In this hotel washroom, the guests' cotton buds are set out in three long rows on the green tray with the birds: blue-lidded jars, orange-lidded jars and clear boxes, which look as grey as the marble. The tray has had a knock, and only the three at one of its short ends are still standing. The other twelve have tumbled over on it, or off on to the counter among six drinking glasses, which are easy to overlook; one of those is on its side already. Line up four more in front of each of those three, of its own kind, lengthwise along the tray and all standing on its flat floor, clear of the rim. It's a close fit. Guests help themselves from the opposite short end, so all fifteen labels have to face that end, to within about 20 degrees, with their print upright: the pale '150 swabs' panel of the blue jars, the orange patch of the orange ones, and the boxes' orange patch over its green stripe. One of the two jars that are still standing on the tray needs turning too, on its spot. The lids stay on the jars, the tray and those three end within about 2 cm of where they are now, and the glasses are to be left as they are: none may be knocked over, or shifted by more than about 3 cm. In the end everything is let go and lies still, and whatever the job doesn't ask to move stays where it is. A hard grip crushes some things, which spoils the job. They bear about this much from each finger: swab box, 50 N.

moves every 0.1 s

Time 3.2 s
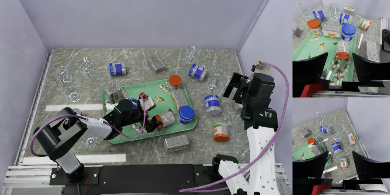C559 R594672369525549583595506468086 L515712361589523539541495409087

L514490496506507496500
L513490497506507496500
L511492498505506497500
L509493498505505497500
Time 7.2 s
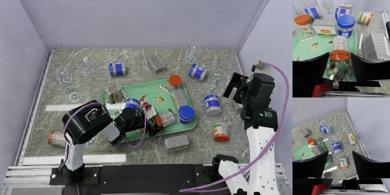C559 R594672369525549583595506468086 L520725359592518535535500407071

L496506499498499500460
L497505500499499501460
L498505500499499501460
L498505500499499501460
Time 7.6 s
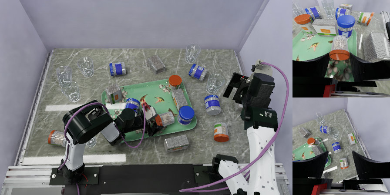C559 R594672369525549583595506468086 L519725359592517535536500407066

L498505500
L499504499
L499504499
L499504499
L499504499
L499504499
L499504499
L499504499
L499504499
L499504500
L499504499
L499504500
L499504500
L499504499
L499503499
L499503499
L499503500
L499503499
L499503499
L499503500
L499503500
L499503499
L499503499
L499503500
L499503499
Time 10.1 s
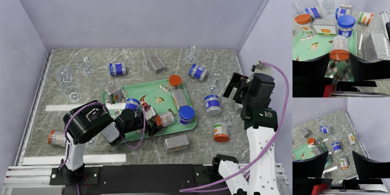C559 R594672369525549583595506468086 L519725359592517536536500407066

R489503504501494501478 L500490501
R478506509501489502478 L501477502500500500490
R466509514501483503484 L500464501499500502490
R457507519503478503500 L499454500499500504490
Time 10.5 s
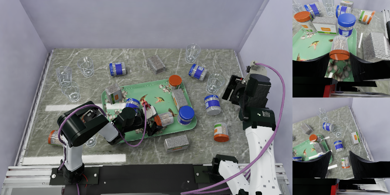C559 R590675369519551584596507474065 L518725359591522536537498407066

R454502521506476504500 L494451496498499509490
R452500522507475504500 L492449493497498512490
R451497521508475505500 L490449490497498514490
R449497521508475505500 L489451487496498515490
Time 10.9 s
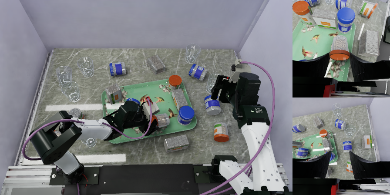C559 R575679375495551586599512499065 L512718354583544534541494409066

R449496520509475505500 L485458485494498516490
R448495520509475505500 L482462483493497517490
R448495520510475505500 L481462482493497516490
R448494519510475505500 L482460481493497516490
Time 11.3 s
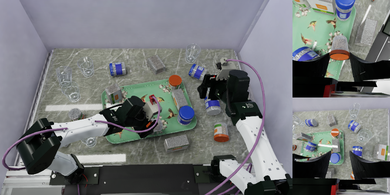C559 R562681379475549584597517519065 L506715348569566530544493411066

R448494517510474506500 L483458481493497515490
R448493516510474506500 L484459481493496514490
R447492516511474506500 L484462480493496514490
R446492515511474506500 L484467479492495515490
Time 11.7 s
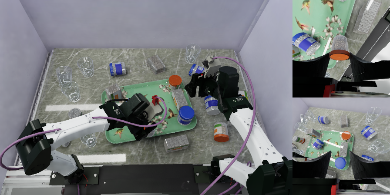C559 R548683383454544577589521541065 L498710340551583522548494413066

R447487514512475506500 L486472480492495515490
R449482515513476507500 L488477481492495515490
R449480514514475507500 L489480481491495516490
R447478514515475508500 L490480481491495515490
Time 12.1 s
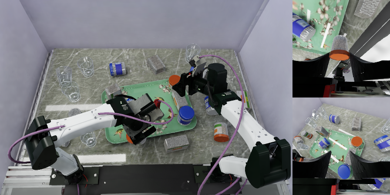C559 R533687386434539564575524562065 L489706331525596510553495415066

R445477514515474508500 L492483483492495515490
R444476514516473509500 L492486484492495515490
R445476513516473509500 L493494486492495516490
R445478512515473510500 L494501489491495515490
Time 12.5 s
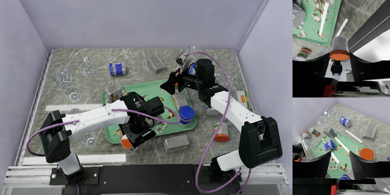C559 R518689390419532549557525578065 L484707325501600498556498418066

R445479510515473510500 L497510494492496513490
R445480509515473510500 L501516499494496510490
R457480506514478509500 L507511503497497504490
R457481504514478509500 L512503505500498498490
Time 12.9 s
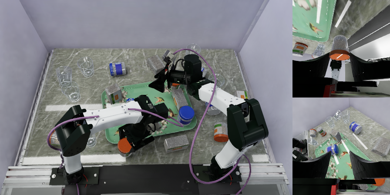C559 R504691393408525532537524589065 L480713323481598488558501419066

R456483503513477509500 L514495506503498493490
R450485505514475510500 L515491506504498491490
R447490504513473510500 L515491506504498491490
R449494501512473510500 L514498506504498491490
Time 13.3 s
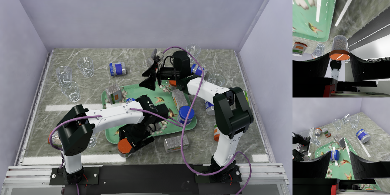C559 R491693395402517513516521596065 L480714322480597488559502419066

R450494500513473510500 L513506506503499491490
R452494498513473511500 L513509506503499491490
R453496496512473511500 L511511505503499492490
R458497494511475510500 L512509505503499493490
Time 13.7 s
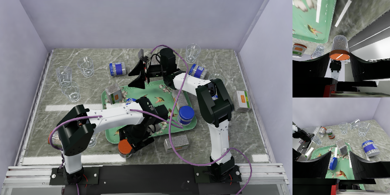C559 R477697397401509491492515599065 L480717323481597488559501419066

R464499493509477509500 L512508505503499493490
R469499492508480508500 L512508505503499493490
R474499493507482507500 L511509504503499493490
R478499492506484506500 L511509504502499493490
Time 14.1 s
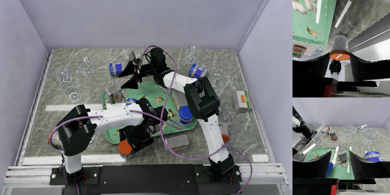C559 R468700396404504474474507596065 L480719323482598488559501419066

R482499492504486505500 L511508505502499493490
R485498493503488504500 L512506505502499493490
R488497494503491503500 L512505505503500494490
R490497494502492503500 L511504505502500494490
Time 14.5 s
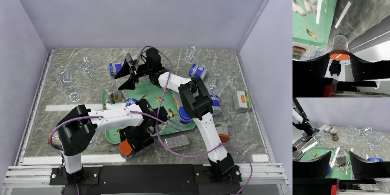C559 R464702396406501465466504594065 L481720323483598489559501419066

R491497494502493502500 L511503505502500494490
R491497495502494502500 L511503505502499494490
R492499497502495501500 L511502504502500495490
R493500499501496501500 L510502504502500495490
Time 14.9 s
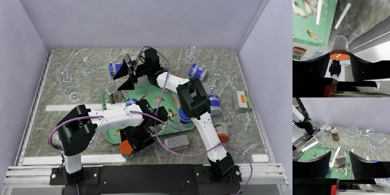C559 R463703395408501462462503592065 L481721323484598490559501419066

R494499499501497501500 L509501504502500496490
R495499498 L508501504501499496490
R496497497 L507501503501499496490
R496495498 L507501503501499497490
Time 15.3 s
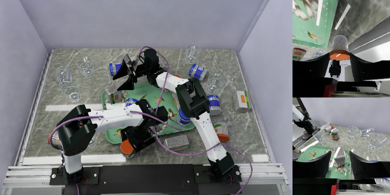C559 R462704395408500461461502592065 L482721324486599491559501419066

R496495498 L505500502
R496495498 L503499501
R497497498 L502499501
R498500498
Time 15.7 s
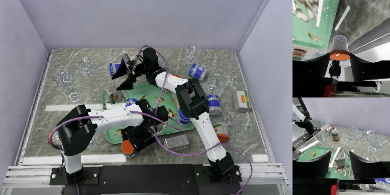C559 R461703395409500459459501591065 L483721324487599491559501420066

hold
hold
hold
hold
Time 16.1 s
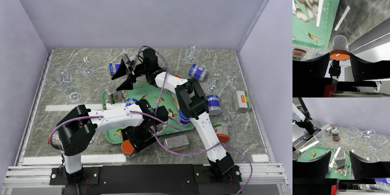C559 R461703395409500459459502591065 L483721324487599491559501420066

hold
hold
hold
hold
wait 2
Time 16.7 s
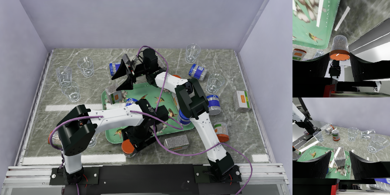C559 R461703395409500459459502591065 L484721324488599491560500420066

R500510500 L500500499500500500520
R500521500502501501500 L500500499500500500520
R500524500 L500500499500500500519
R500526499
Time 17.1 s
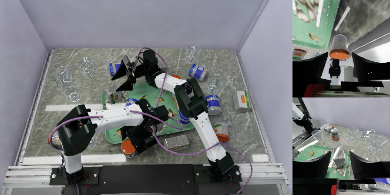C559 R461706395409500459459499591065 L484721324488599491560500420085

R501525498
R501523498
R501523498
R502524498
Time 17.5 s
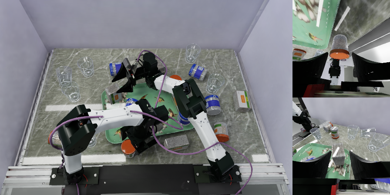C559 R461710395409500459459498591065 L484721324488599491560500420085

R502525497 L501487500
R502524497 L502475502501500499500
R502523497 L500464500502500497500
R502521497 L496459497504500496500
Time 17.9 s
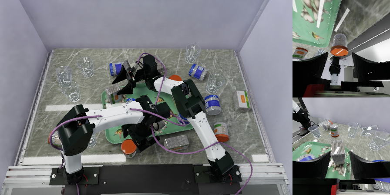C559 R461714395409500459459498591065 L485716325489599492560500420085

R502520497 L487468488508498492500
R502520497 L482475484513496487500
R502519497 L484481484516495483500
R502518497 L491486489518493482500
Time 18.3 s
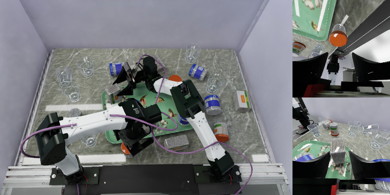C559 R461717395409500459459498591065 L480707319500600500562500422085

R502518497 L503490498519492480500
R502518497 L508493503519491480500
R502518497 L510495506519490479500
R502517497498501498500 L513494509520490478500
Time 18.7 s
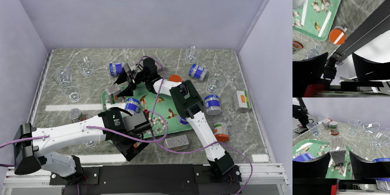C559 R461719395409500459459498591065 L479705317517597516567500426085

R502516497497501498500 L515496513521489477500
R502516497497501498500 L516498516521489477500
R502514497497500498500 L516502519520489479500
R502513496497500498500 L515503522519489480500
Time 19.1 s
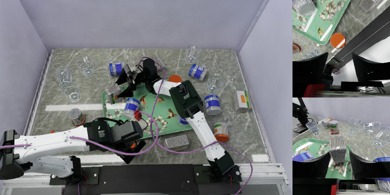C559 R461720395409500459459498591065 L480706318530590532573500432085

R502510496497500498500 L515502522517490483500
R502508497 L513501521515492485500
R502508497 L513498518512493488500
R502507497498500498460 L511499516510495490500
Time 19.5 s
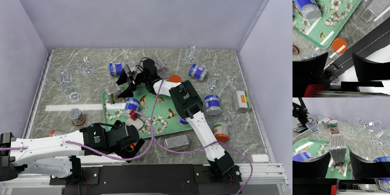C559 R461721395409500459459499591059 L481708322536583543577500436085

R502507497498500498460 L510501514509496492500
R502507497498500498460 L508503513508496493500
R502507497498500498460 L506502511507496494500
R502507497498500498460 L506498510506497494500
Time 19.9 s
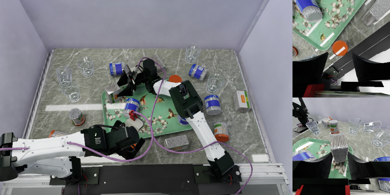C559 R461721395409500459459499591048 L482710323536581545578500438085

R502507497498500498460 L506496509506498495500
R501507497497500498490 L506496508506498495500
R501507497497500498490 L505496508505498496500
R501507497497500498490 L505497507505498496500
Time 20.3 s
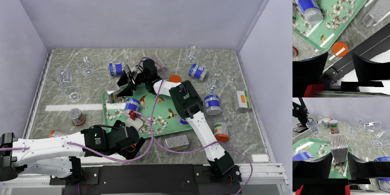C559 R461721395409500459459498591048 L483710324537580547579500439085

R501507497497500498490 L504497506504499496500
R501507497497500498490 L503498504503499497500
R501507497497500498490 L502498502
R501507497497500498490 L502499501
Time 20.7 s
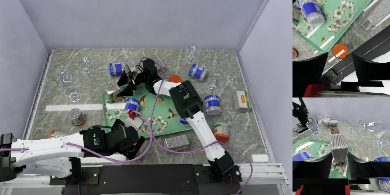C559 R461721395409500459459498591048 L483709326539577551580499440085

R501507497497500498490
R501507497497500498490
R501507497497500498490
R501507497497500498490
R501507497497500498490
R501507497497500498490
R501507497497500498490
R501493498498500499490 L499509499499500502500
R501478499499500499490 L500517498499501503500
R502465501497505497490 L500520498499501503500
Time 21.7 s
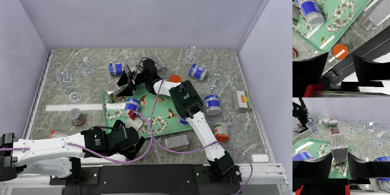C559 R461721395409500459459500591049 L483712325538578550579501439085

R503451503496509494490 L501519499
R507441505494515491490 L503512500
R510433508496519489490 L504509501
R515433509496521487490 L504508501
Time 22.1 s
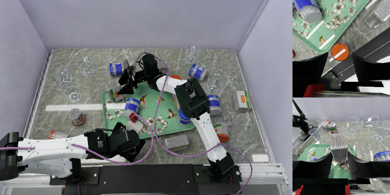C559 R463712394405507470471514595049 L483716325537579550579502439085

R519439510496522485490 L503508500
R524451508494521483490 L502508500
R528462505491521481490 L502507500
R533464505491521481490 L502507500
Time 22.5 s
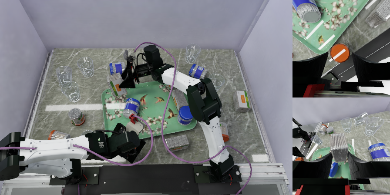C559 R468700395403522486492525596049 L483718325537578550579501439085

R537461508491522482490 L502506500
R539460506492522482490 L502505500
R539458503493521483490 L502505500
R537456500493520483490 L502505500500500499500
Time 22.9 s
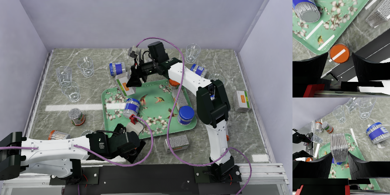C559 R477699395408540498514536592049 L483719325537578550579501439085

R535455497493520484490 L501505500
R536458497493520484490 L501505500
R538463496493520484490 L502504500
R539471496493520483490 L502502501500500498500
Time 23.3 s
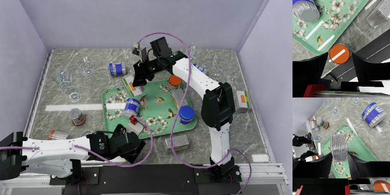C559 R487696393421560508539541582049 L483721325538578550579501439085

R539476497493520483490
R538481497494520483490
R538484498494520483490
R537487499495520482490
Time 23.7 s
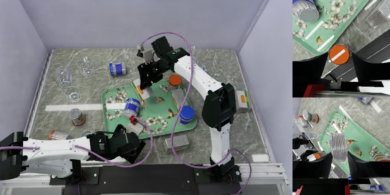C559 R497699390438577511560539570049 L484721325538578550579500439085

R537488500495520482490
R536492501495520482490
R536498501494520481490
R535506500493520480490
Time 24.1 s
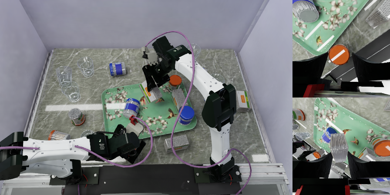C559 R506700388454588513575531558049 L484721325538577550579500439085

R534512501492520479490
R533517500491519479490
R533518499491519478490
R532515499492519478490
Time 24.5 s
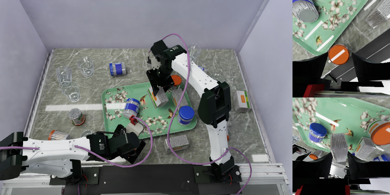C559 R514708386475597508588519543049 L484721325539578550579500439085

R531512500493520479490
R525512500494517481490 L499500500500500500460
R519514498494514484490 L499500500500500500460
R513508499496510489490 L500500500500500500460
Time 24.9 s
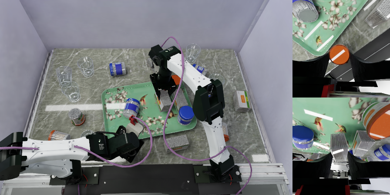C559 R521716385496600499596504529049 L484721325539577550579499439067

R509500501499507494490 L500500501500499500460
R506492503502505497490 L500500501500499500460
R504488505503504499490 L500499501500500500460
R503495505504504499490
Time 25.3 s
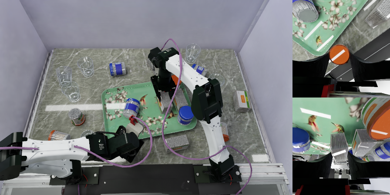C559 R522718384500600497596501526049 L484721325539577550579499439067

R503501505503503499490
R503506504503503500490
R502505504503502500490
R502506504503502500490
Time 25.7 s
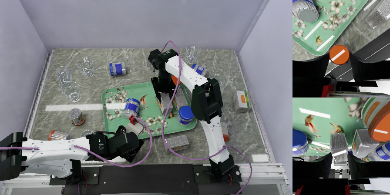C559 R523721383501600496597500525049 L484721325539577550579499439067

R501503506504502501490
R501504506504502501490
R501504505504502500490
R501503506504502501490
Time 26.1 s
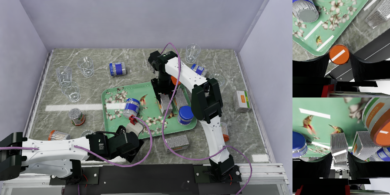C559 R523723383501600496597500525048 L484721325539577550579499439067

R500503506504501501490
R501503507504501501490
R500502507504501501490
R500501508504501501490
